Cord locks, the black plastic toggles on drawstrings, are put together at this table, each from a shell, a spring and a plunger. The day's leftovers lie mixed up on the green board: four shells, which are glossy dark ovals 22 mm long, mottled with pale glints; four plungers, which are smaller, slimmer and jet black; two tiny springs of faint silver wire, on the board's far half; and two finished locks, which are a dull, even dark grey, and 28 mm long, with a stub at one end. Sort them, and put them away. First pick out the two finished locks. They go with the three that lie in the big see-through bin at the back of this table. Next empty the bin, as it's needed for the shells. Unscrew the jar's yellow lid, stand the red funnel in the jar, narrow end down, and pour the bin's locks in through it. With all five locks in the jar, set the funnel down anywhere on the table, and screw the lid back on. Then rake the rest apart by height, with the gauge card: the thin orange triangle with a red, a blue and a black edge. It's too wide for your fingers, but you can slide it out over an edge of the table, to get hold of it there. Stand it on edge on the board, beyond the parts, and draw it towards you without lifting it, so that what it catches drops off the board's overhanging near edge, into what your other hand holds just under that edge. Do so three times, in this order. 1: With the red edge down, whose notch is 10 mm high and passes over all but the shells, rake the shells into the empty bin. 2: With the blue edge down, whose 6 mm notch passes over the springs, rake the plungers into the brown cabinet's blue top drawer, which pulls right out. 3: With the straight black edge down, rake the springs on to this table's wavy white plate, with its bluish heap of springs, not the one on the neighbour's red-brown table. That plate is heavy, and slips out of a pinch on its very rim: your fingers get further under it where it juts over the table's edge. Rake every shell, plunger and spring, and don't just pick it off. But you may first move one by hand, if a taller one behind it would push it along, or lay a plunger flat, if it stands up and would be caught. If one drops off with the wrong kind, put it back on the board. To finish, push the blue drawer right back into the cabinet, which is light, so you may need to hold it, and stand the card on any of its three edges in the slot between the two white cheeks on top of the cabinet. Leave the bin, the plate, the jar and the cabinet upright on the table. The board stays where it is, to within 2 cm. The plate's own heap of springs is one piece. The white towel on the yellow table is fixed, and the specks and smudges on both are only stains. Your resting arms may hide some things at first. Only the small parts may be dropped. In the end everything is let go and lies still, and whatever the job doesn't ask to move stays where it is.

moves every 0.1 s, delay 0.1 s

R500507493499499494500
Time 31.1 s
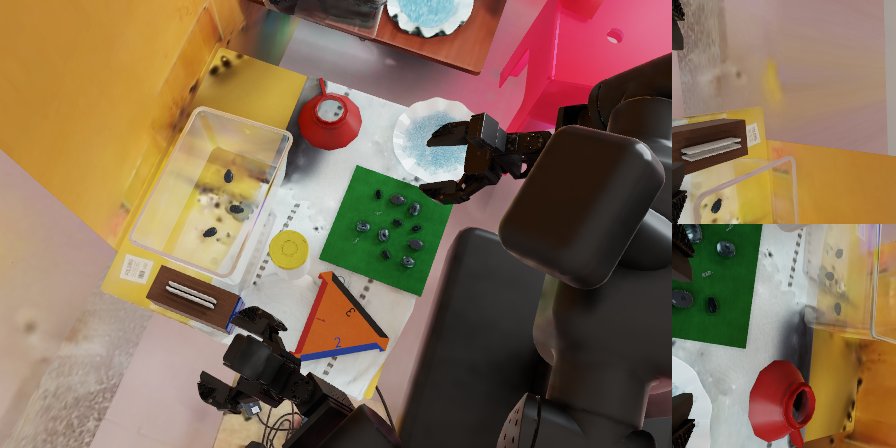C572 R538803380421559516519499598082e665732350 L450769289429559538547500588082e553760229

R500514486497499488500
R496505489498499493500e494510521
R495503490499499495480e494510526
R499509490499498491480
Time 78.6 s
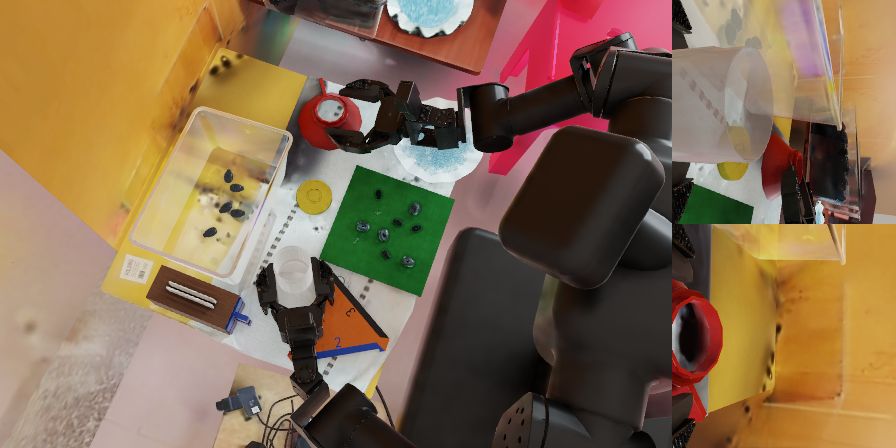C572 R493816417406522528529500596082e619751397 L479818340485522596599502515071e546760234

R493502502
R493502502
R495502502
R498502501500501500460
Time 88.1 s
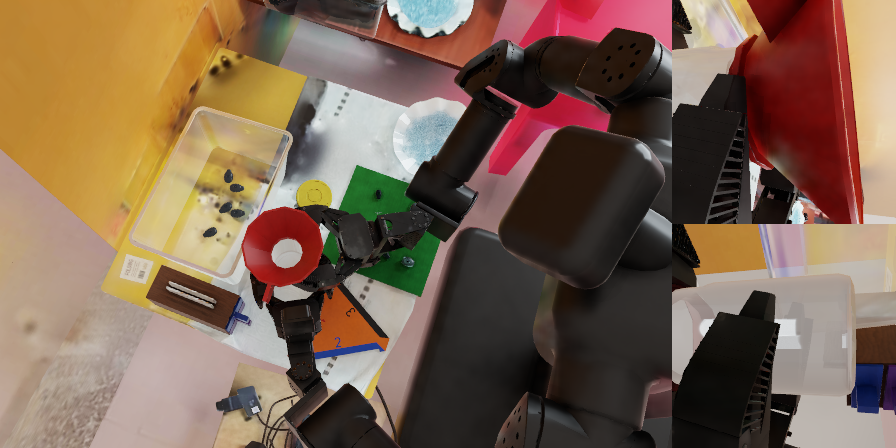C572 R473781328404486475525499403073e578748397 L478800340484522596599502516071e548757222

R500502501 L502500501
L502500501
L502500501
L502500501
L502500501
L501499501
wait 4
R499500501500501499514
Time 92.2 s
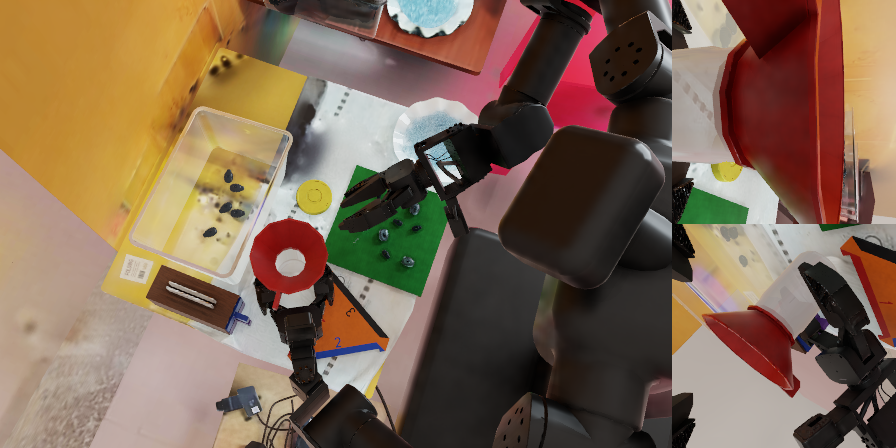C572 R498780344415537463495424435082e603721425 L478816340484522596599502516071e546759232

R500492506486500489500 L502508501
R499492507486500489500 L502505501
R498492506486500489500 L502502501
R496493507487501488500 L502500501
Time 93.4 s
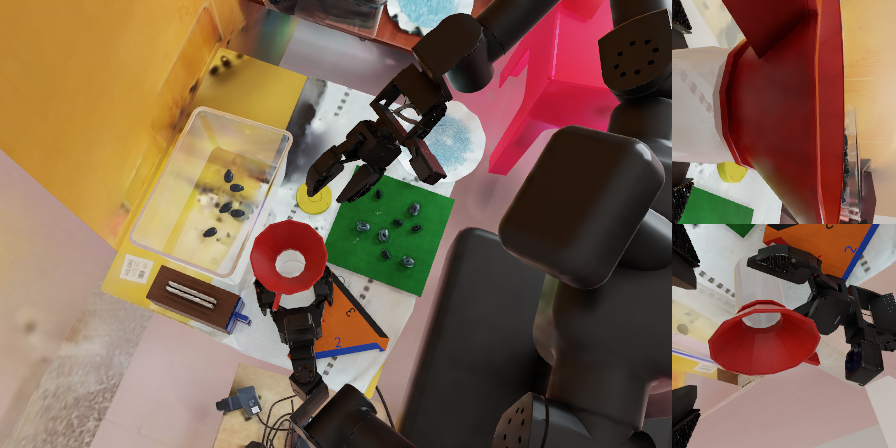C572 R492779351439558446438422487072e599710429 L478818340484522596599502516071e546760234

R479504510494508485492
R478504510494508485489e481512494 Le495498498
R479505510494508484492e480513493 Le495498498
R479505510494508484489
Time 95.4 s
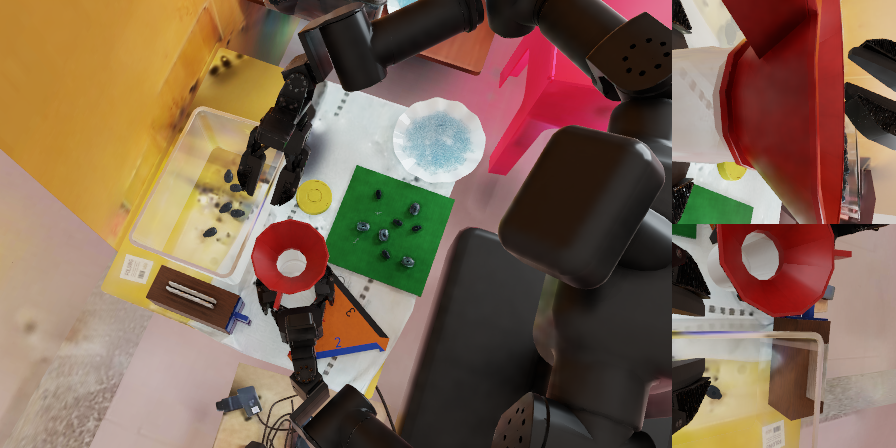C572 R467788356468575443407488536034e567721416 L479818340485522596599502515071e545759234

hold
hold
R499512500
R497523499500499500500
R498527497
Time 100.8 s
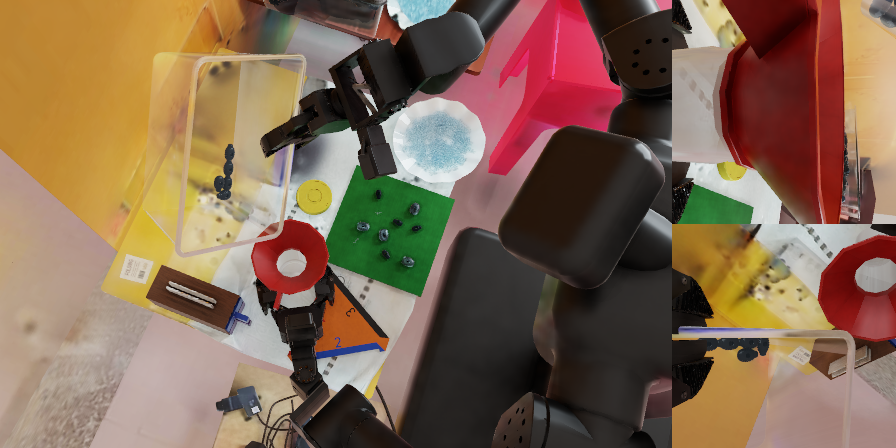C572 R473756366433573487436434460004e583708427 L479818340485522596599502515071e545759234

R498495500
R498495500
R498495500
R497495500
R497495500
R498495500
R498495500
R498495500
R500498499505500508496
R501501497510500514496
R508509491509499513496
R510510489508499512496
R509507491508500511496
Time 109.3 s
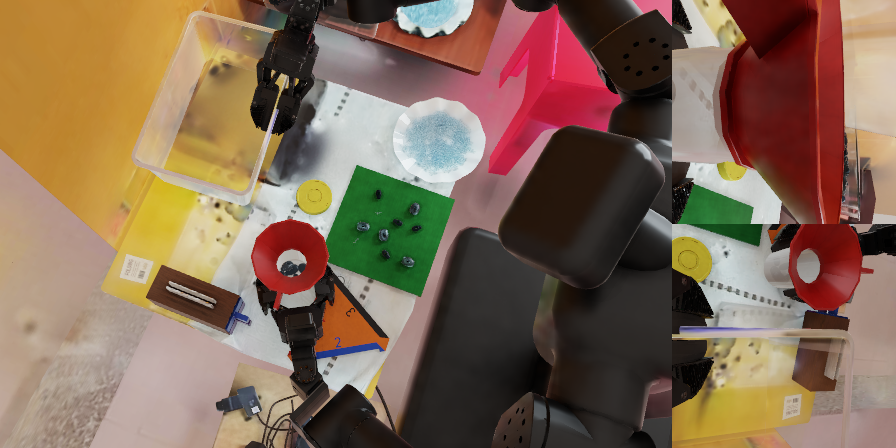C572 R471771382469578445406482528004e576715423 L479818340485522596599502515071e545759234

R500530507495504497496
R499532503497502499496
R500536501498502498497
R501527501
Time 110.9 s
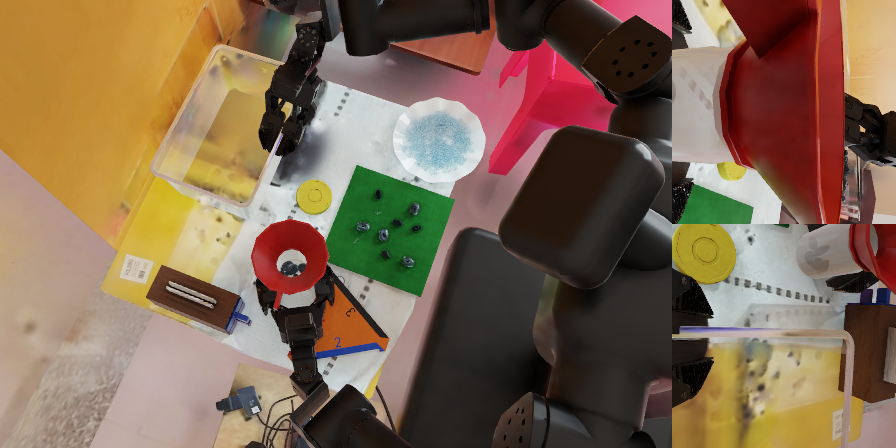C572 R470802386468576443407489536004e573728414 L479818340485522596599502515071e545759234

R501502498500499500531
R501501498500499501531
R501501498500499500524
R502502500500500499510
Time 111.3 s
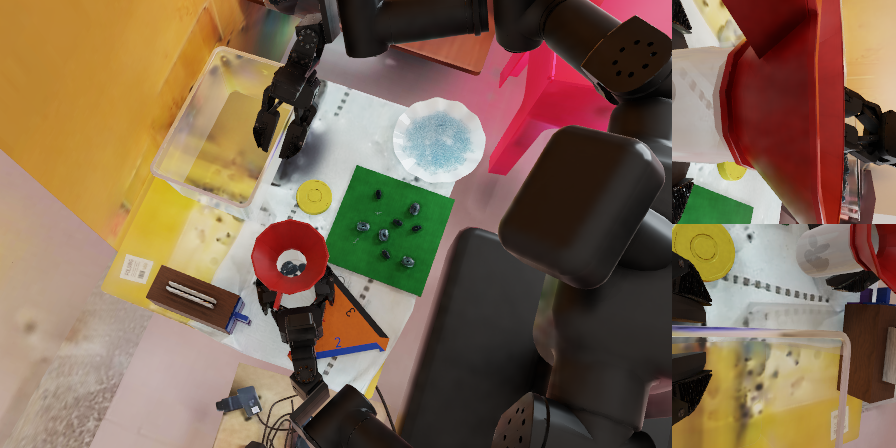C572 R470802385468575443407488535027e572728414 L479818340485522596599502515071e545759234

R502502500
R502501499
R502501499
R502501500
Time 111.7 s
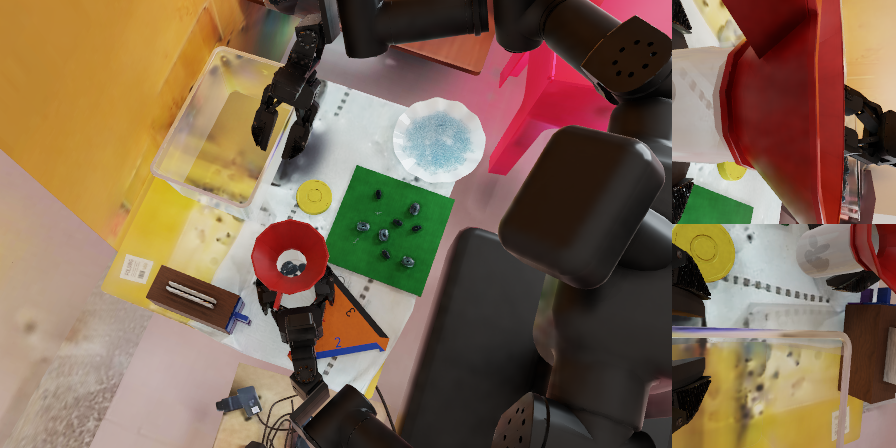C572 R470803385468576443407488536032e572728414 L479818340485522596599502515071e545759234

R502502500
R502502500
R502502500
R502502500
R502502500
R502501500
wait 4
R504478498
R506455497
R507449492502496505500
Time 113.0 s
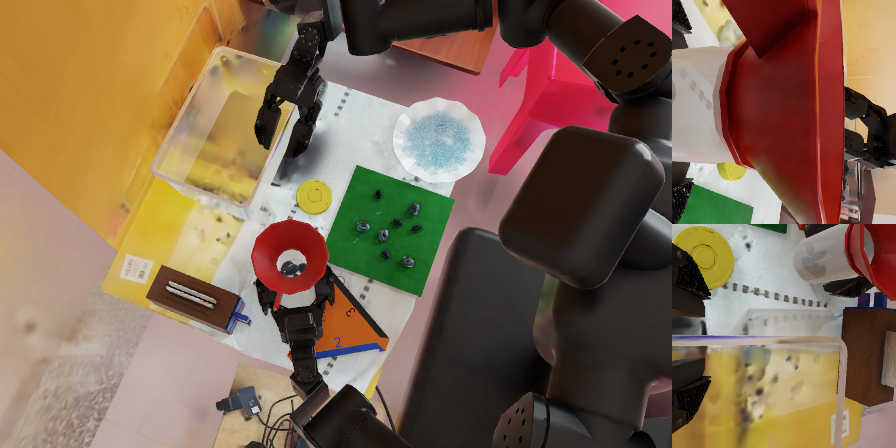C572 R472798385469576443407490536033e575726416 L479818340485522596599502515071e545759234

R509455484505492508500
R513476478507489510500
R513489476508487512500
R517496475507487511500
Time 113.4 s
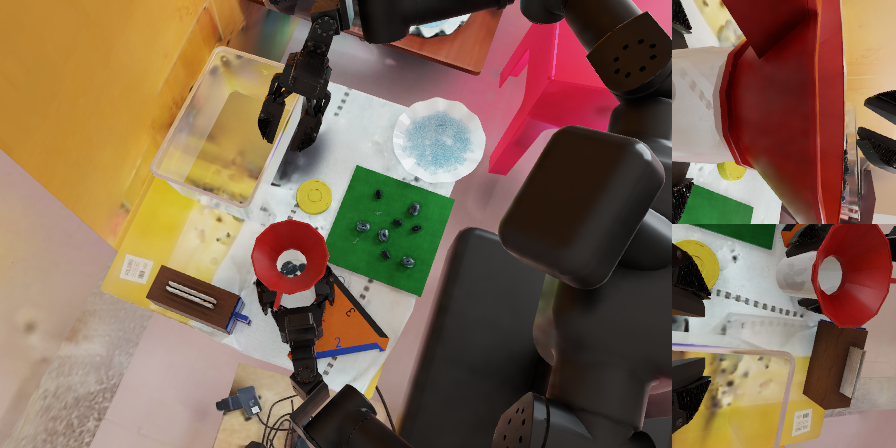C572 R476784379466577445406476524033e582721422 L479818340485522596599502515071e545759234

R517497475507487510500
R517497475508487510500
R517496475508487511500
R517496475508487511500
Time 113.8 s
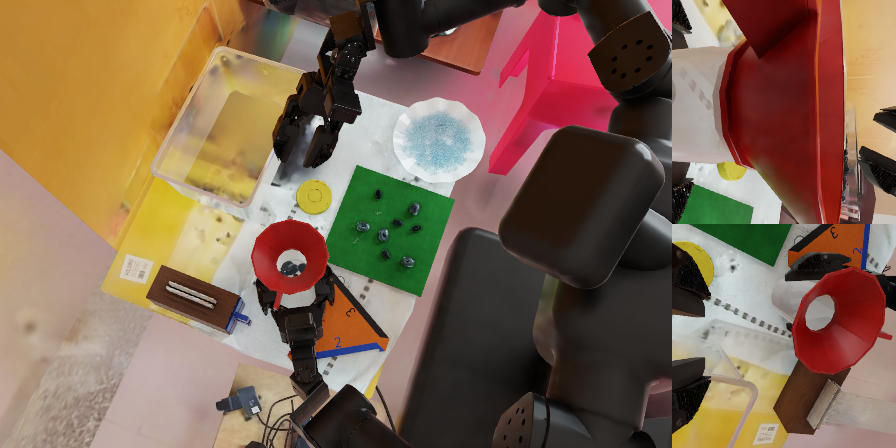C572 R482782370464577448409459503033e588719425 L479818340485522596599502515071e545759234

R517496475508487511500e512501502
R517496474508487511500e511502501
R516494475507487511500
R515494476507487511500
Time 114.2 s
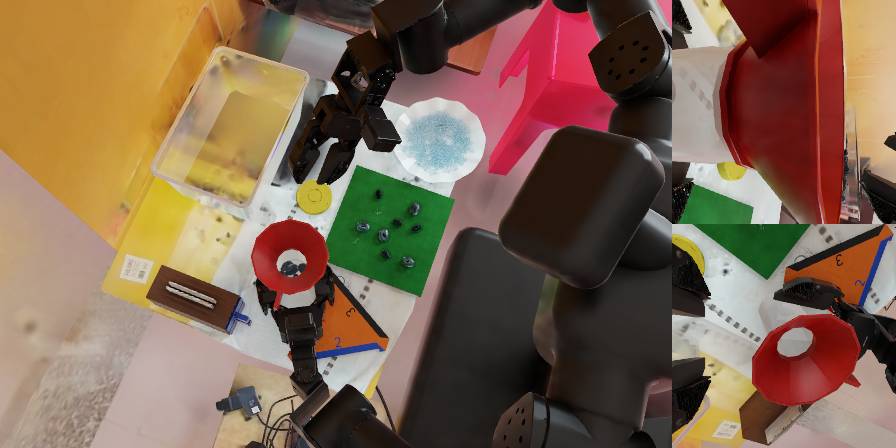C572 R489781360461578450418446480033e593718426 L479818340485522596599502515071e545759234

R516496476507487511500
R511498484504492506500
R506502486504493505500
R502505486506492508500
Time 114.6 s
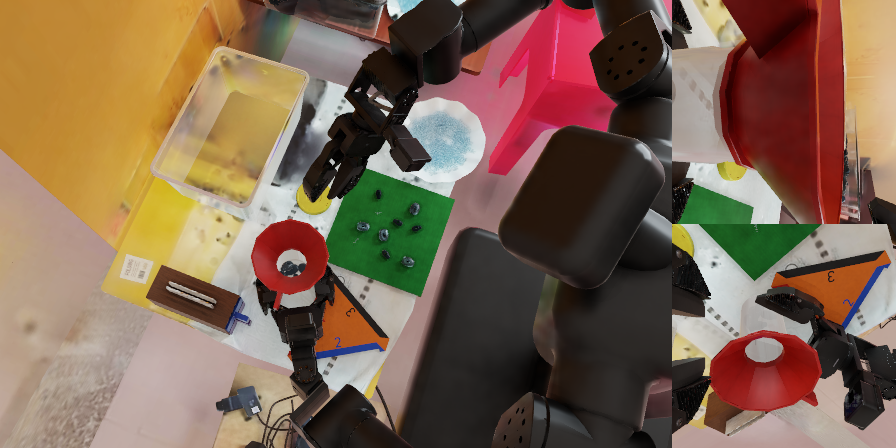C572 R494780353458577451430439464033e595718427 L479818340485522596599502515071e545759234

R503504483504492507500
R502505487503493505500
R499505490503495504500
R498505492502496503500
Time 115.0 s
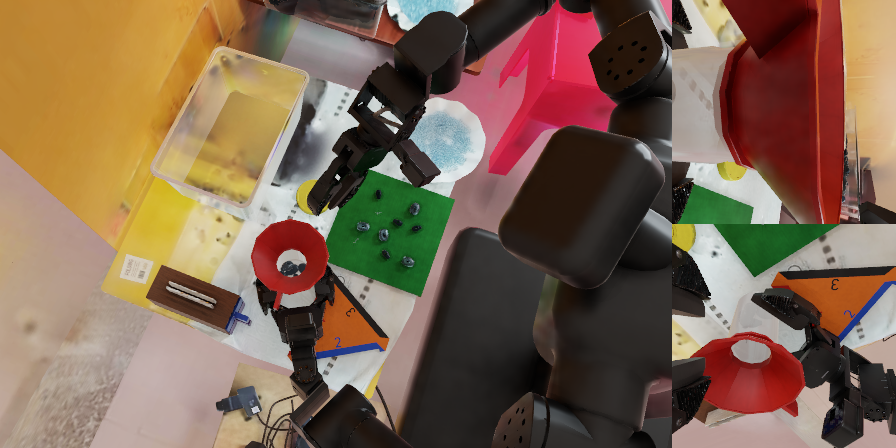C572 R495782348457576452440436453033e594719426 L479818340485522596599502515071e545759234

R497504494502497503500
R497504495502497503500
R497504493502496503500
R497503494502497503500
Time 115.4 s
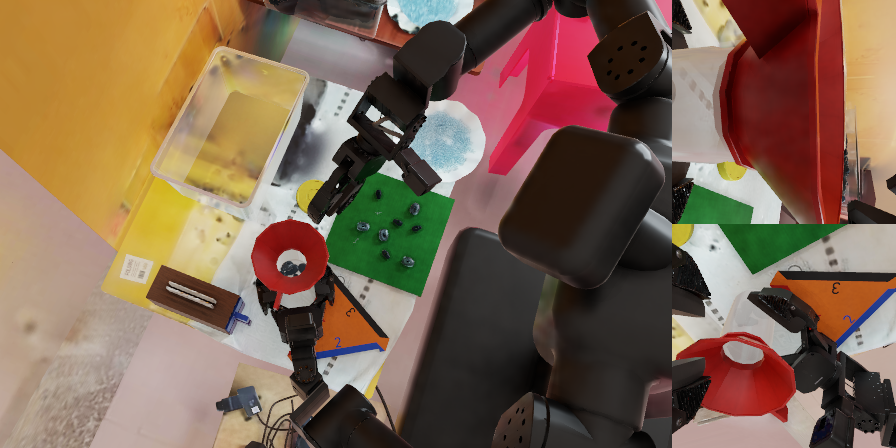C572 R495784346456576452445435448033e593721425 L479818340485522596599502515071e545759234

R498501497
hold
hold
hold
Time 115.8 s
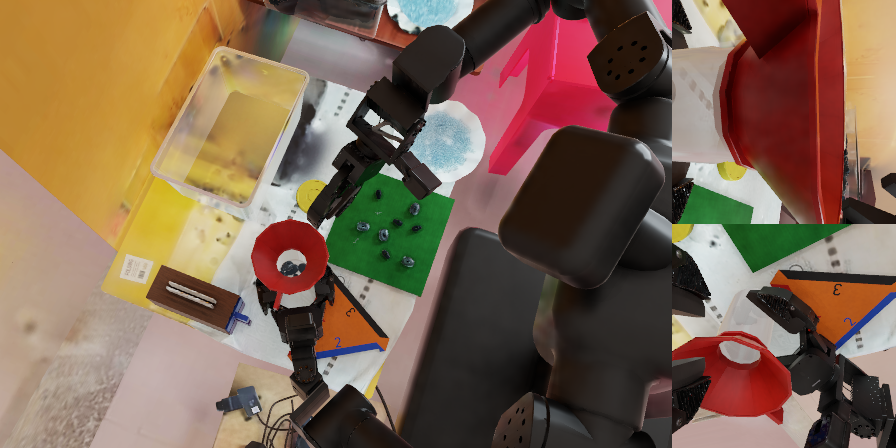C572 R494785345456576452447435446033e592722424 L479818340485522596599502515071e545759234

hold
R495506495
R491512492
R492513492
R495508497
R496506497
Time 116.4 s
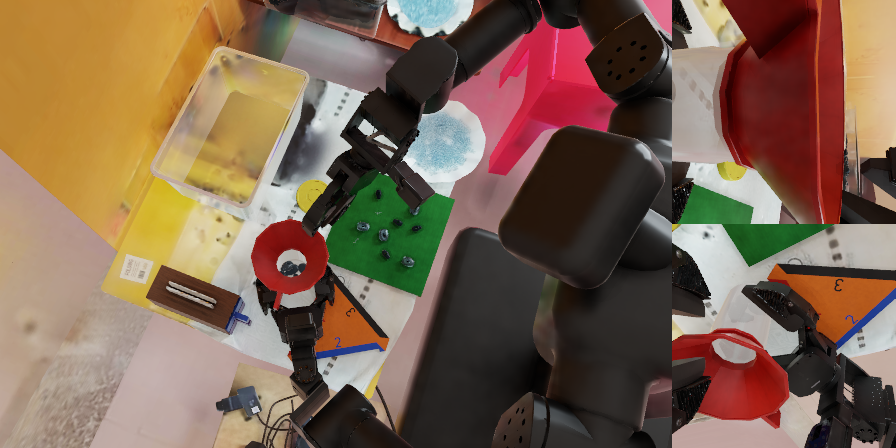C572 R492788342455576452447434446033e589725422 L479818340485522596599502515071e545759234

R495507497
R496507496
R496506497
R496506497
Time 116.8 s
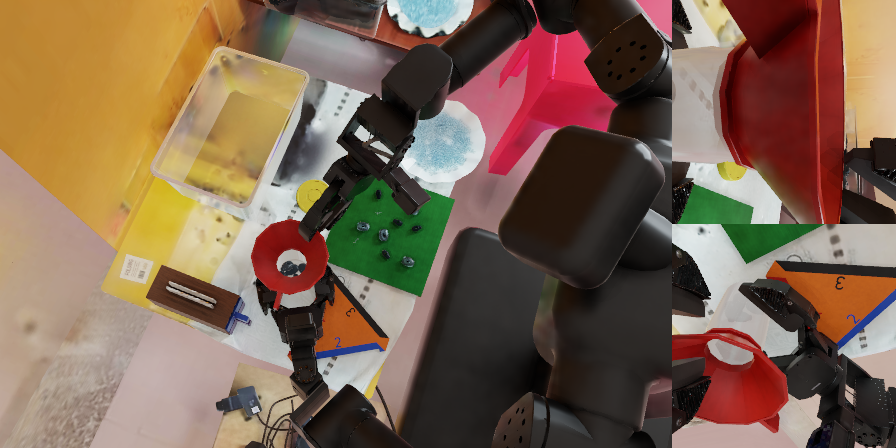C572 R490791340455576452447434446033e587727421 L479818340485522596599502515071e545759234

R496506497
R496505497
R498503499500500500467
R499501500500500500467
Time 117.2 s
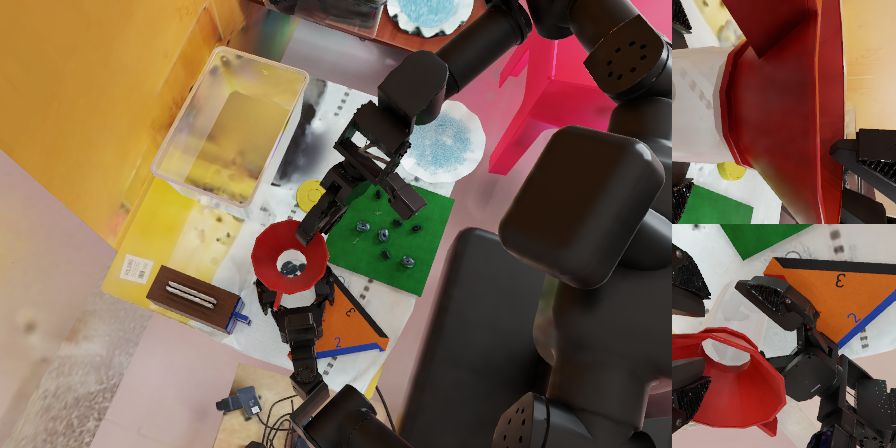C572 R489793339455576452447434446028e586728419 L479818340485522596599502515071e545759234

R499500501500500500476
R499500501500500500494
hold
hold
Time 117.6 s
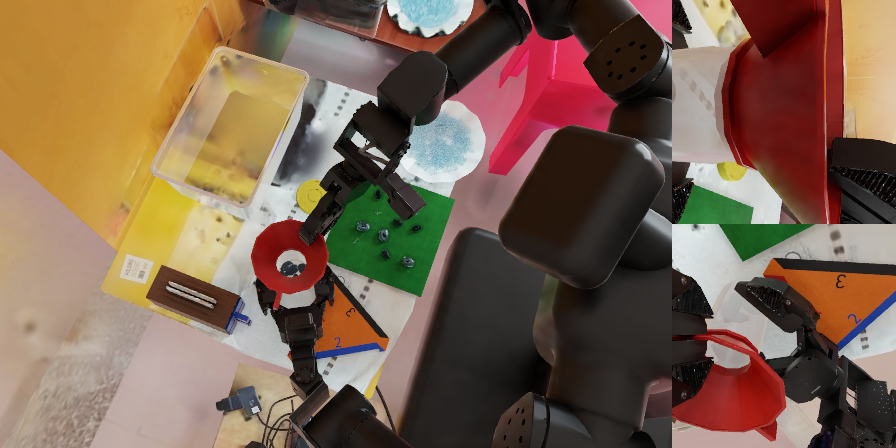C572 R489793339456576452447435446004e586728419 L479818340485522596599502515071e545759234

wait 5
R500496500
R500492500
R499490500
R499489501
R505483514500502500497
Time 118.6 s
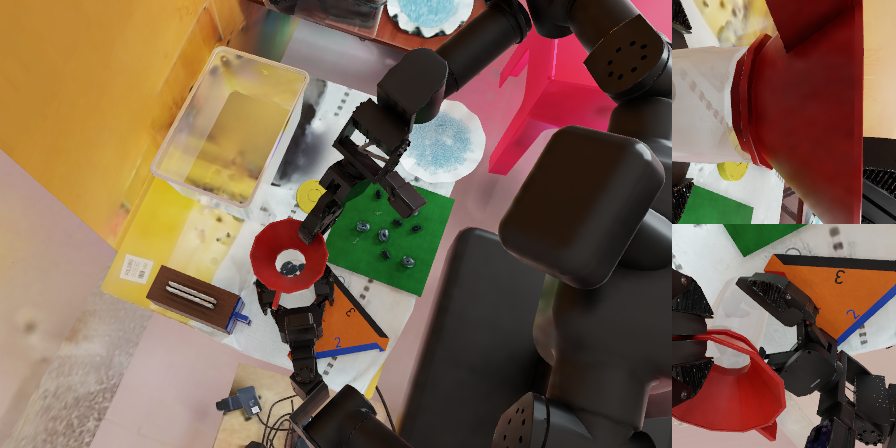C572 R489791339456575452447434446004e587727420 L479818340485522596599502515071e545759234

R511476527500504500497
R513486534501505500497
R515498532501505500497
R517505532500505500497
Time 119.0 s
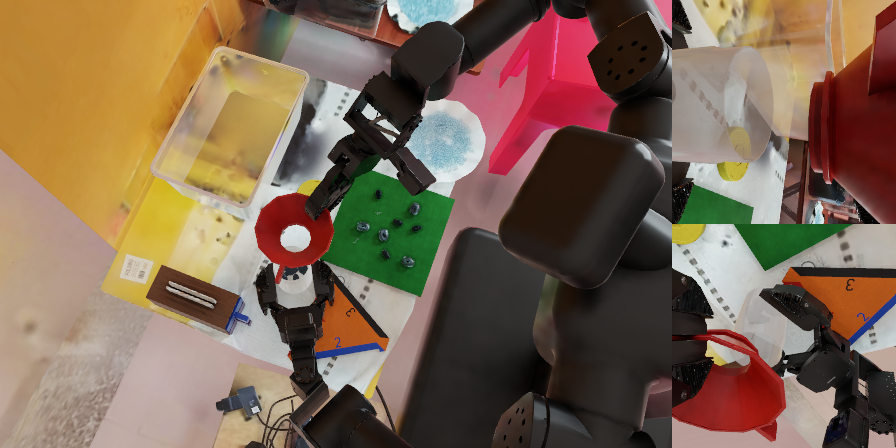C572 R493784349453576454445434449004e593720425 L479818340485522596599502515071e545759234

R511503520500503500497
R511504520500503499497
R513504526500504500497
R516507536501505500497
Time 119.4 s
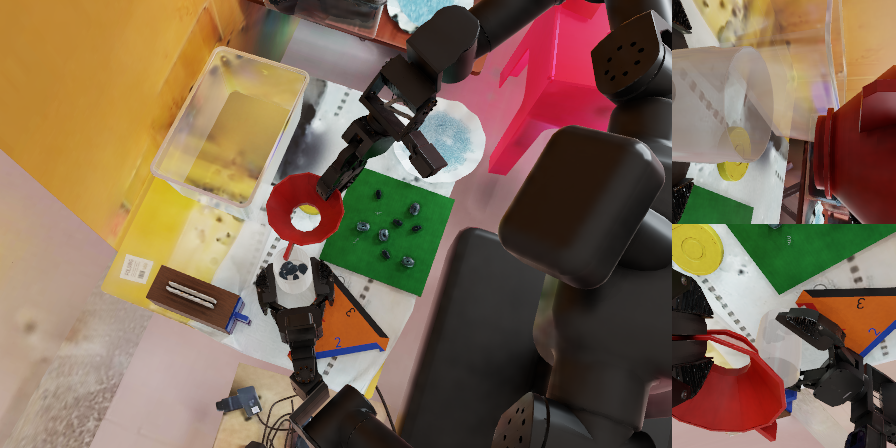C572 R497785360450575457442434452004e601714428 L479818340485522596599502515071e545759234

R511504520500503499497
R511505520500503499497
R512506527500504500497
R515509536501505499497
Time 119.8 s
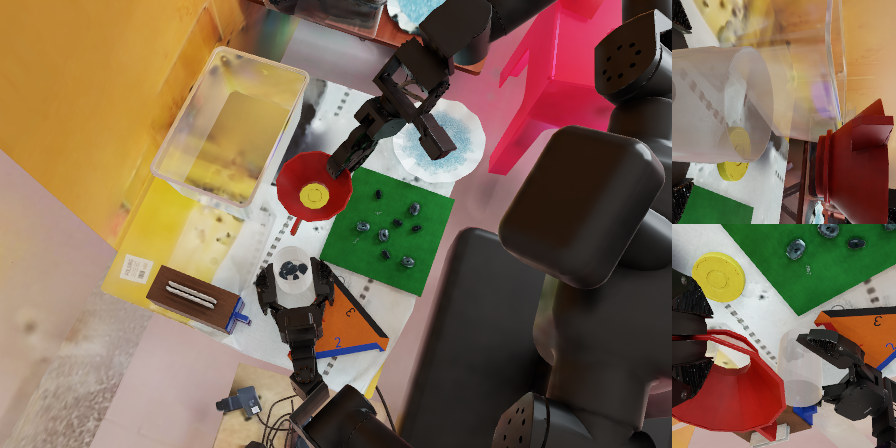C572 R501787370448575459440434456004e607708430 L479818340485522596599502515071e545759234

R510506521500503499497
R510508521500503499497
R512509527500504499497
R515513537501505499497
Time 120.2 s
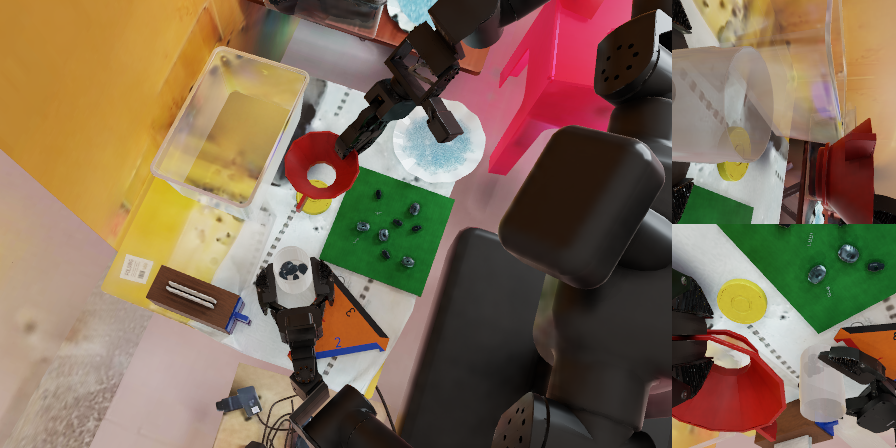C572 R505789381445575462438434459004e612703431 L479818340485522596599502515071e545759234

R511509522
R511511521500503498497
R511511527500503499497
R513514536501504499497
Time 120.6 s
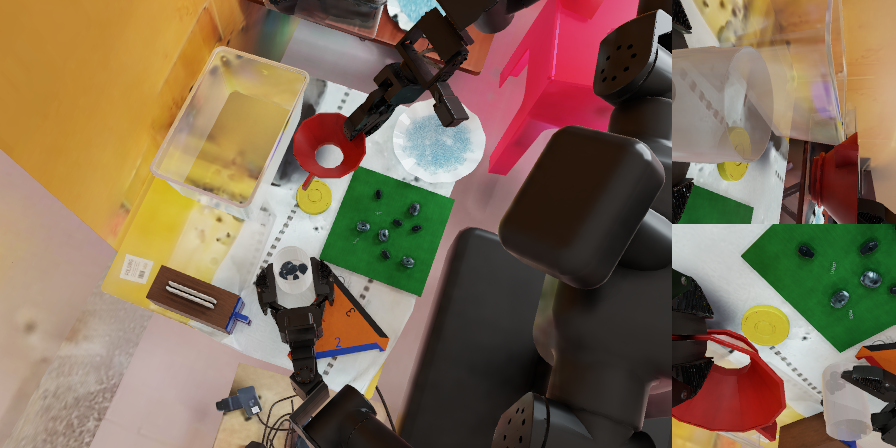C572 R508792391444575465436434462004e615699431 L479818340485522596599502515071e545759234

R510511523501503499497
R510511522500503499497
R511512528500503499497
R513516537501504499497
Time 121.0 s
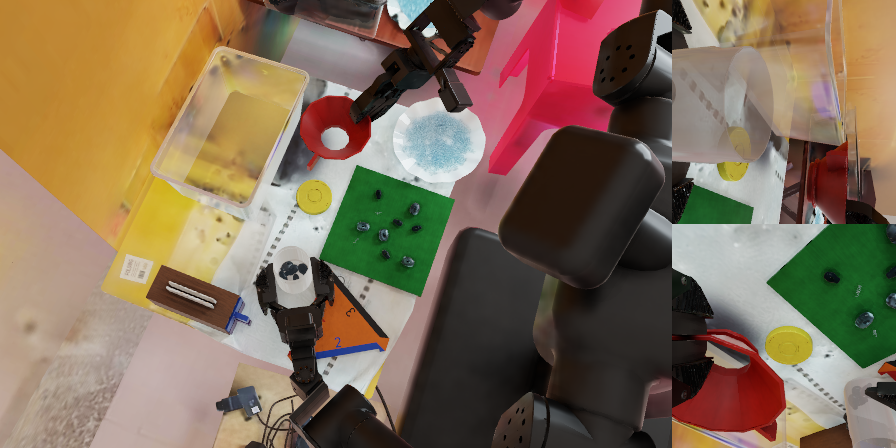C572 R511796402442575467434434465004e616697431 L479818340485522596599502515071e545759234

R509511523500503499497
R510513522500503499497
R510516526500503499497
R512521532501504498497
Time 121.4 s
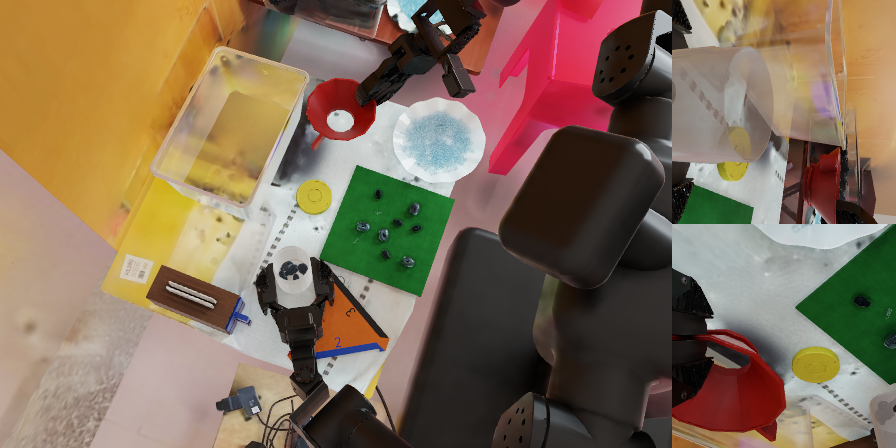C572 R514800413441575470433434468004e617697431 L479818340485522596599502515071e545759234

R508514519
R505517509
R502522503
R503523503
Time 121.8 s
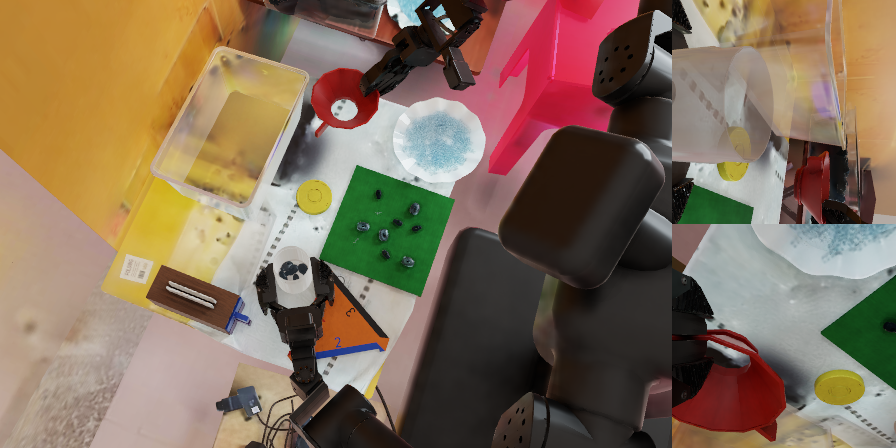C572 R516807420440575472431434469004e615700431 L479818340485522596599502515071e545759234

R503518504
R502515503e500513497
R503513502e501512497
R502508502
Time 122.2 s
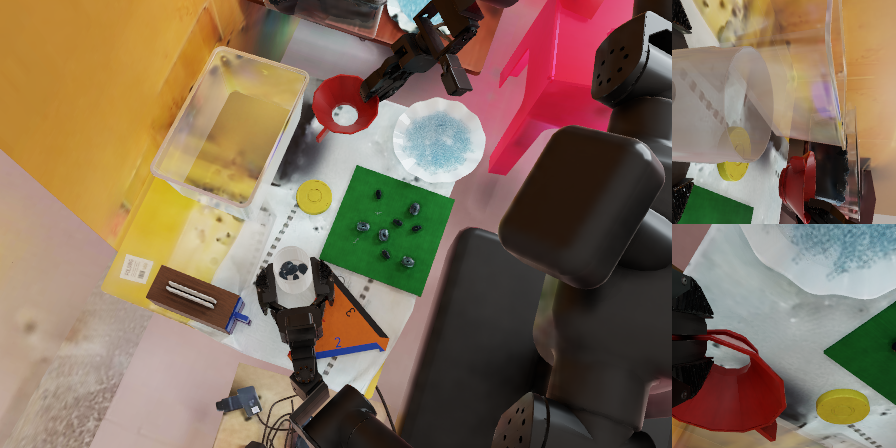C572 R516813421441575472431434469004e614706430 L479818340485522596599502515071e545759234

R501506502
R501507500
R501508499
R502509500
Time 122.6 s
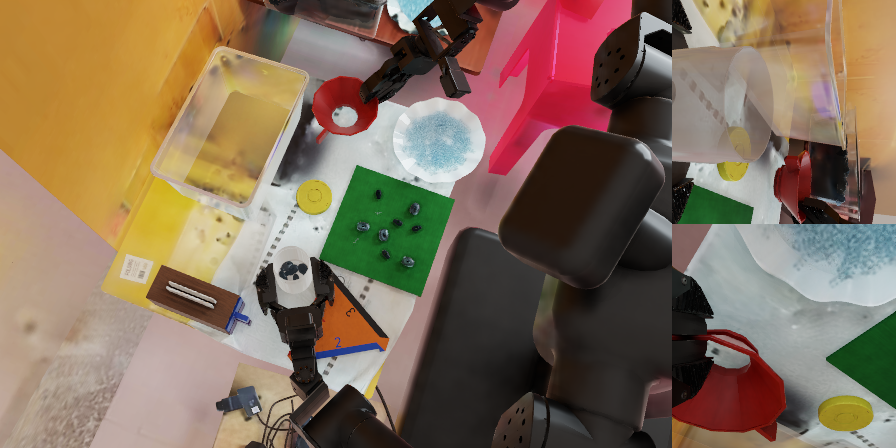C572 R516816421441575472431434470004e613708429 L479818340485522596599502515071e545759234

R502507499
R503505499500501500527
R503503499500501500527
R503502499500500499521
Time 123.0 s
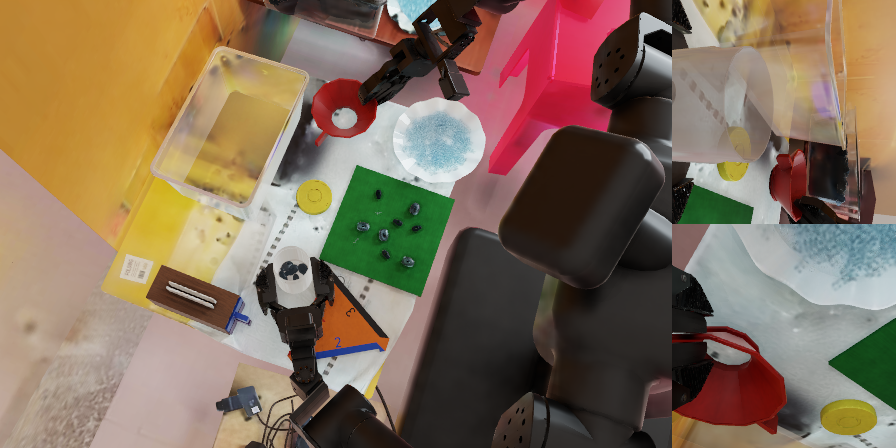C572 R515818421440575472431434470014e613710429 L479818340485522596599502515071e545759234

R503502501500500499509
R503501500
R502501500
R502501500
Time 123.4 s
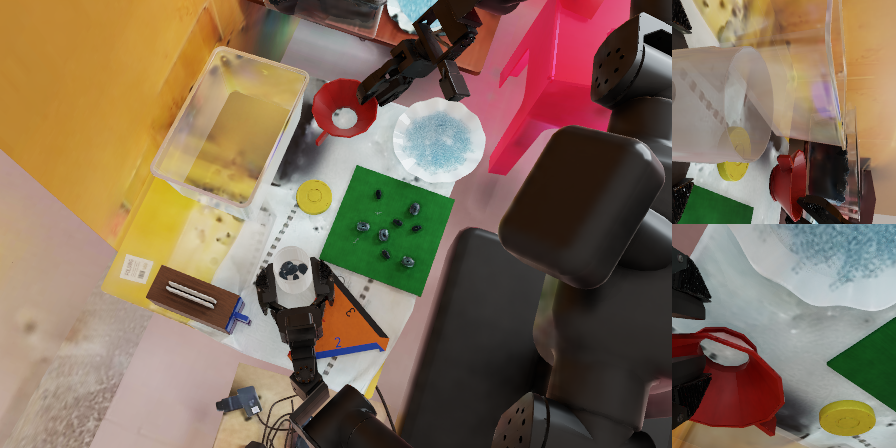C572 R516818421440575472431434470029e613710429 L479818340485522596599502515071e545759234

R502502501
R502501501
R502501500
R502501499
R502501500
R502501500
R502501500
R502501500
R502501500
R502501500
R502501500
R502501500
R502502501
R502502501
R512483504501499499500
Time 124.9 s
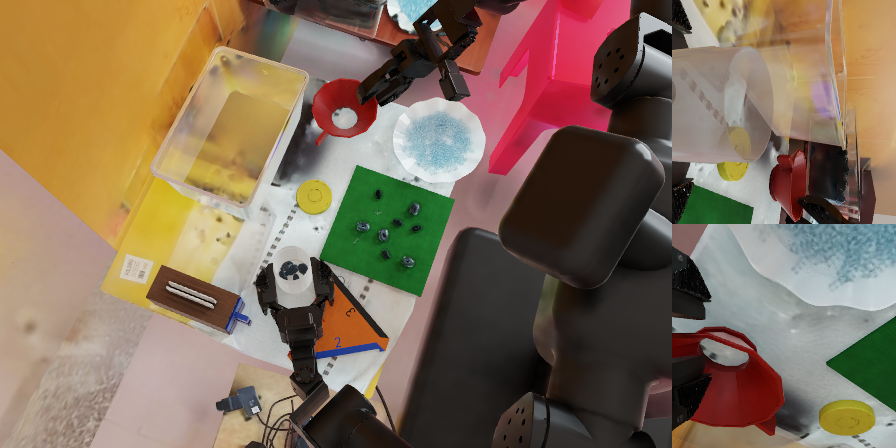C572 R516818421440575472431434470029e613708429 L479818340485522596599502515071e545759234

R523465508502498498500
R506466497506492495500
R483475478508488492500
R471482467507487494508
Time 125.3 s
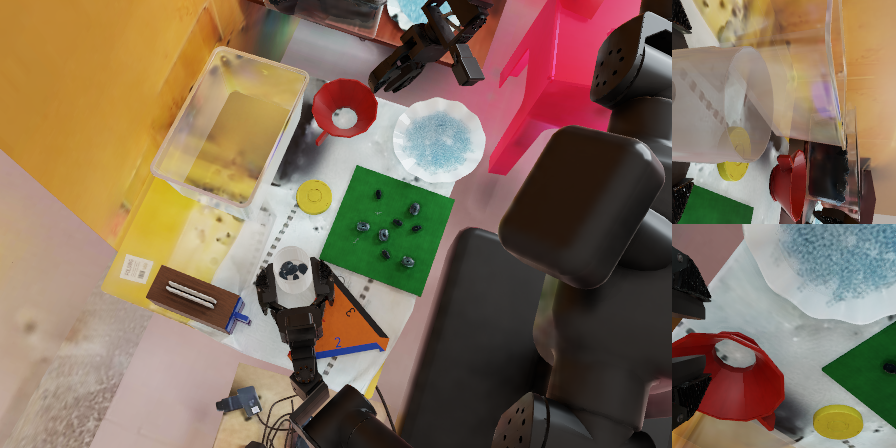C572 R521808422448582474428442461029e616700431 L479818340485522596599502515071e545759234

R472489469507487495508
R481495478505491496507
R481496478505492496511
R482501475507490494510
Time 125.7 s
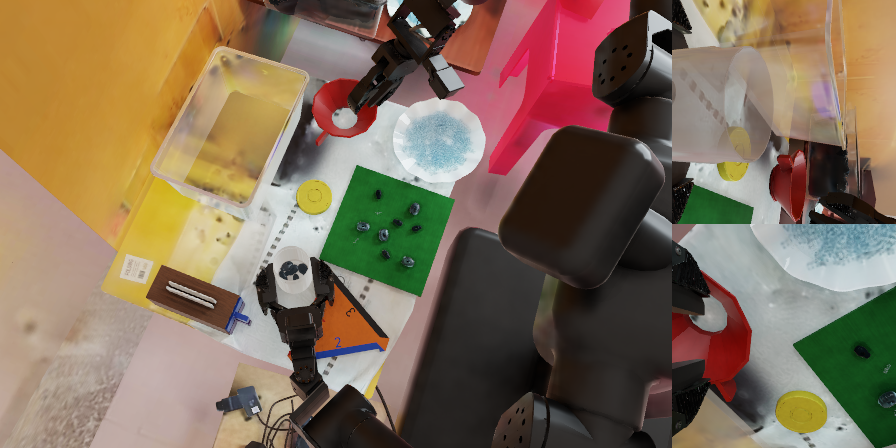C572 R513805411460588475431453445037e610707430 L479818340485522596599502515071e545759234

R482499474504492496507
R482499477506492496512
R482502474508490494510
R484500473504491495507
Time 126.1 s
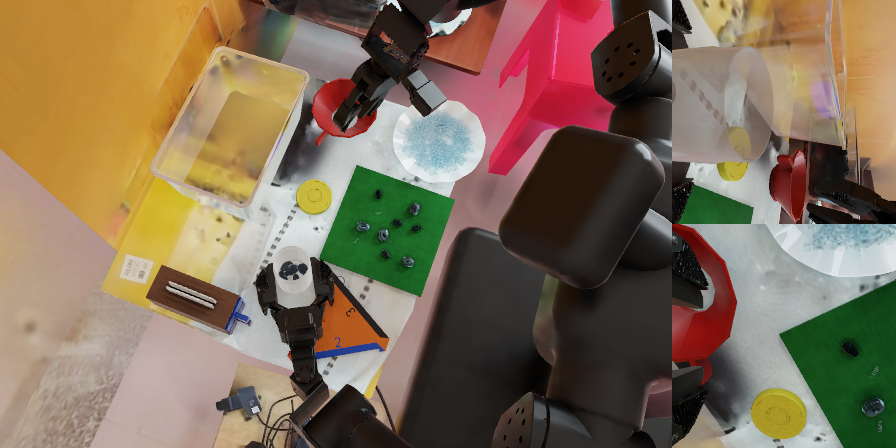C572 R507806401471594479435465433049e601715428 L479818340485522596599502515071e545759234

R485501478505492495511
R483503476508491493509e465522484
R484501474505491495507e469519485
R483500476505492496512
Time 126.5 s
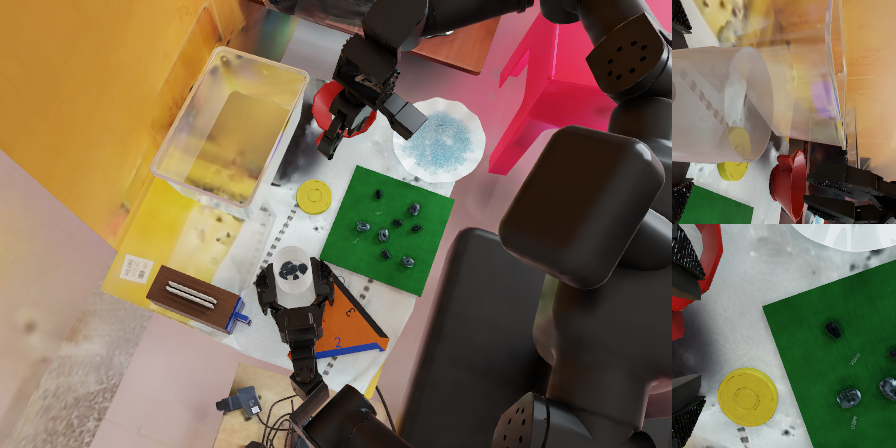C572 R501807390483597484442477422060e587723422 L479818340485522596599502515071e545759234

R482502478508491494510
R484502474505491495507
R485503478505492494514
R485505478507491493512
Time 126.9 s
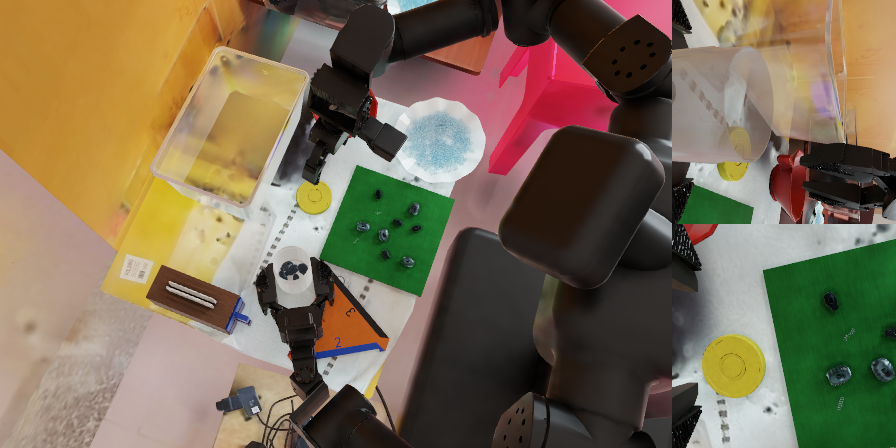C572 R495808381492599492450489414071e574727415 L479818340485522596599502515071e545759234

R485504475505491495509
R491511489504495497505
R496516498503498498500
R499516498
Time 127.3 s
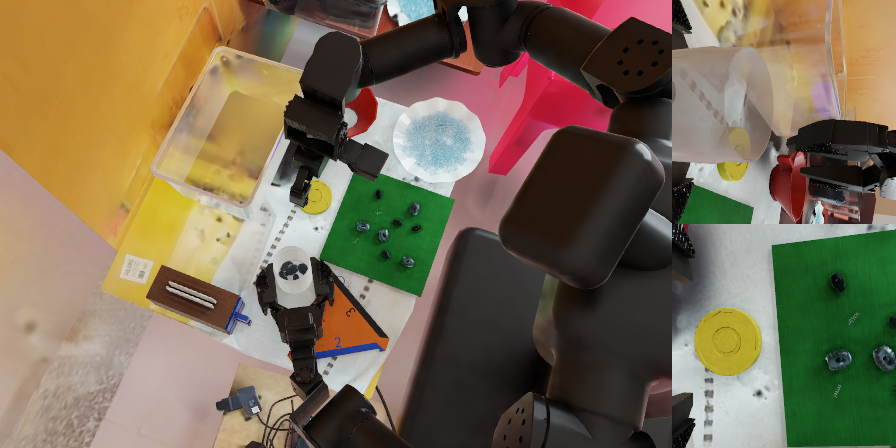C572 R490811373498600498459497409082e562729407 L479818340485522596599502515071e545759234

R498512497
R499510498501499499500
R500509498
R499508498
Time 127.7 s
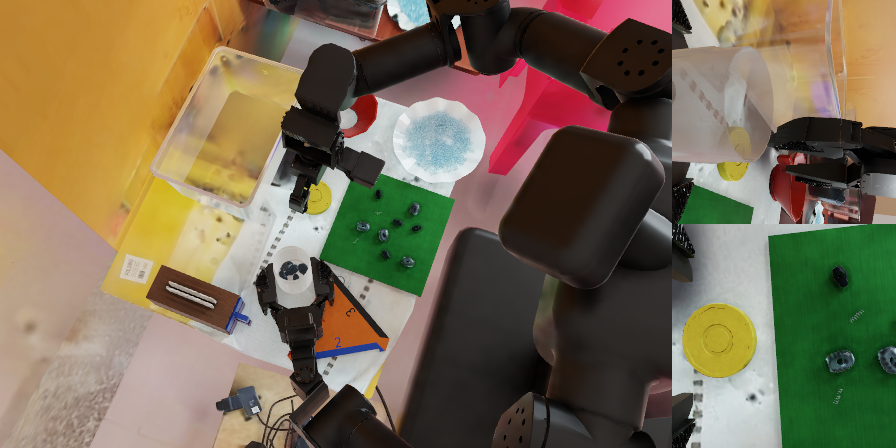C572 R490816372500600499459499409082e560730404 L479818340485522596599502515071e545759234

R498507499
R499507498500499499500
R499506498
R499503499
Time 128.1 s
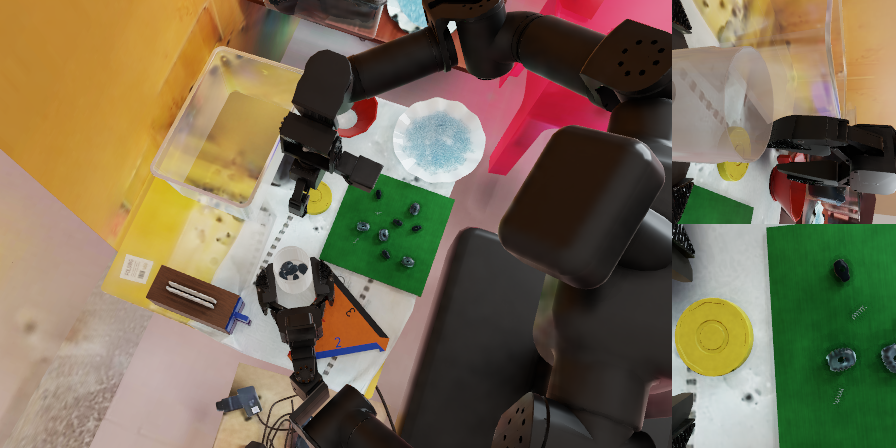C572 R489819372501600499460499408082e559730402 L479818340485522596599502515071e545759234

hold
hold
hold
R499509500
R499516501
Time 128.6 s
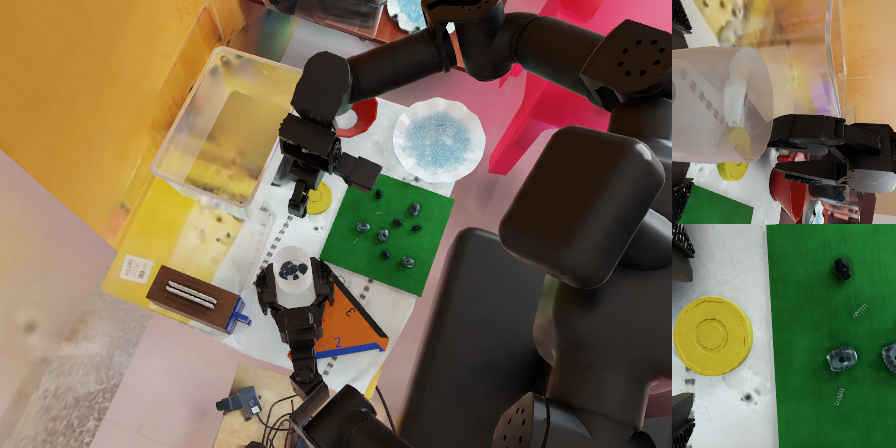C572 R489820371501600499460499408082e558731402 L479818340485522596599502515071e545759234

R501514501
R501512501
R501511499
R502510500
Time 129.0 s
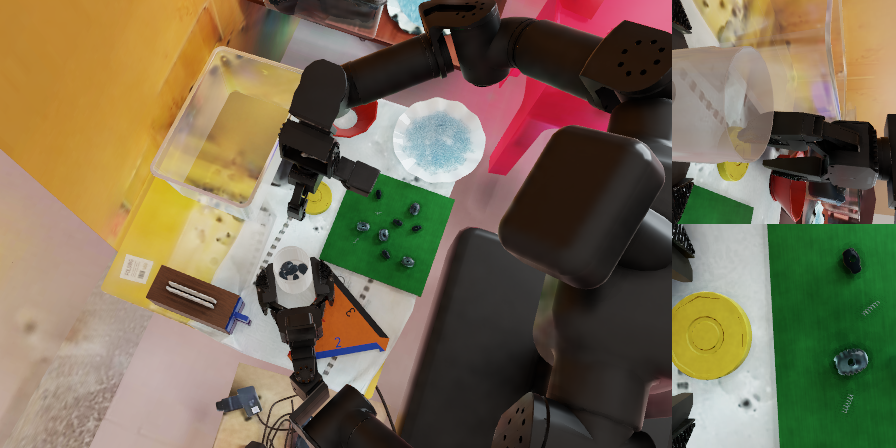C572 R488825372500600499460499408082e557731400 L479818340485522596599502515071e545759234

R502507500
R502507500
R501508499
R502508499
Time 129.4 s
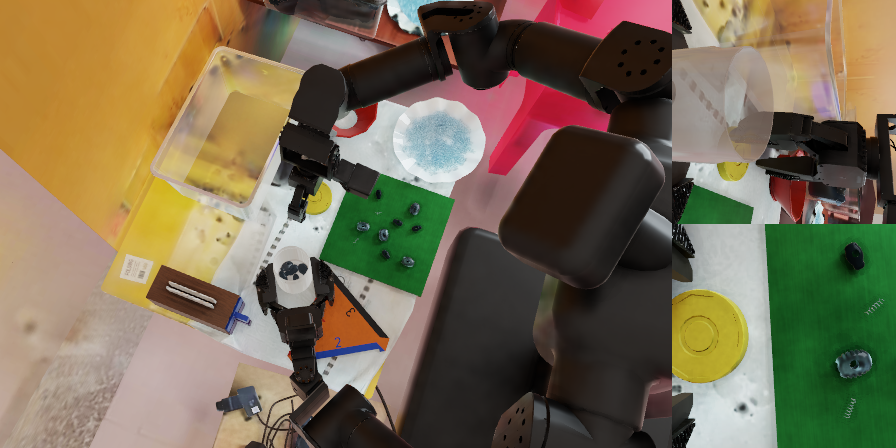C572 R488828372500600499460499408082e556732399 L479818340485522596599502515071e545759234

R502508500
R502507500
R502504500500499500460
R501502499500499500460
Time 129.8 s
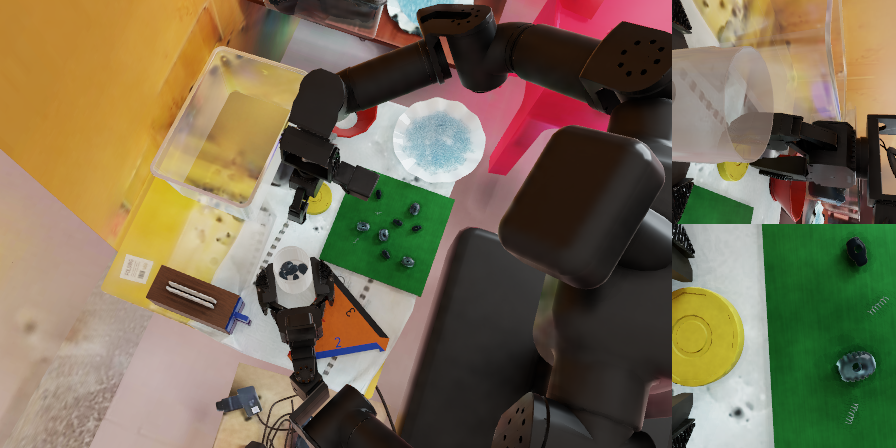C572 R489830372500600499460499408080e556732398 L479818340485522596599502515071e545759234

R501501499500500500460
R501501499500500500460
R501501499500500500460
R502501500500500499460
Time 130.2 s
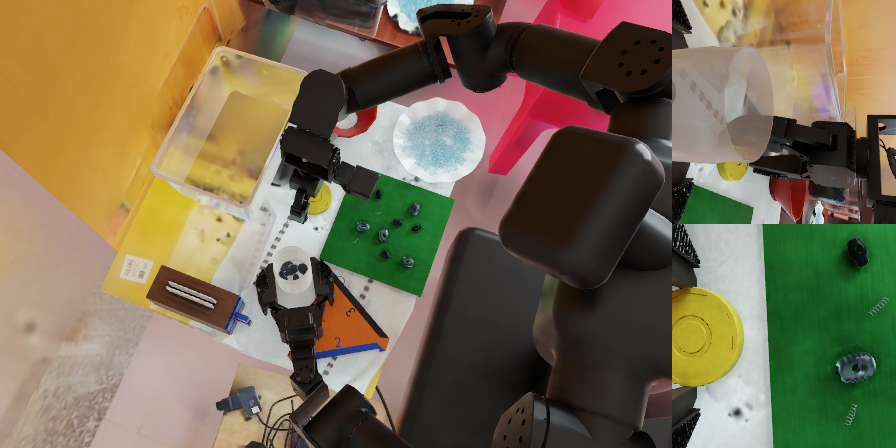C572 R489830372500600499461499408073e556732398 L479818340485522596599502515071e545759234

R502501500
hold
hold
hold
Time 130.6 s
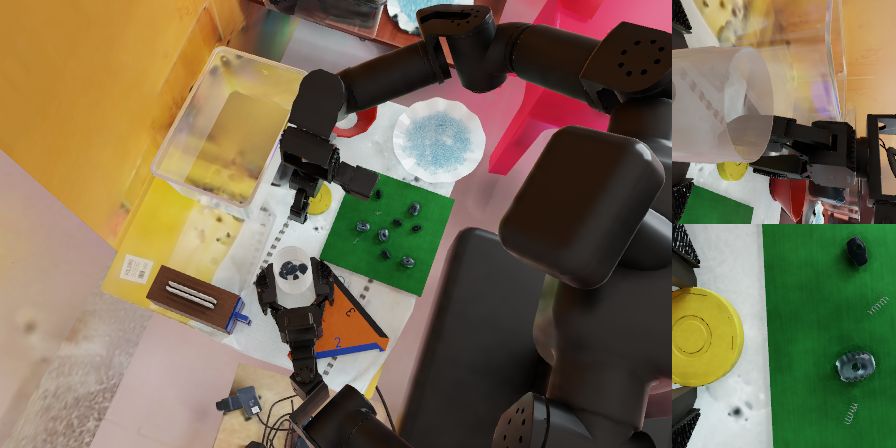C572 R489830372501600499461499408073e556732398 L479818340485522596599502515071e545759234

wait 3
R501480500500496500490
R500459500500491500490
R493446500500489502490
R491444499500489503490
R491447490500488502490
